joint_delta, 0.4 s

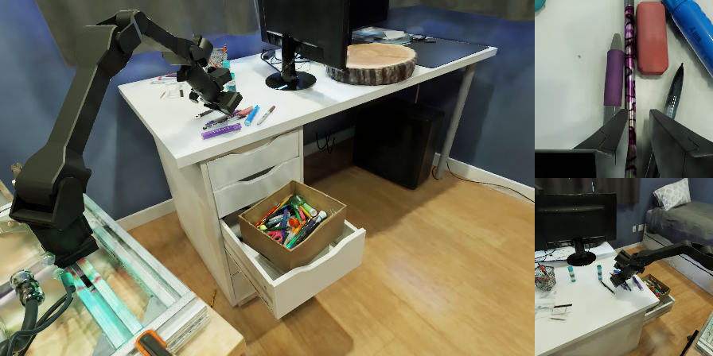R joints 27 144 112 -29 16 23, 544 224 24, 54 -3 -84, -1 -100 3, 13. Camera -35 -506 413, 58 58 -57, 67 -74 -7

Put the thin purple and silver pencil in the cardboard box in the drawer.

R500504503504500500501
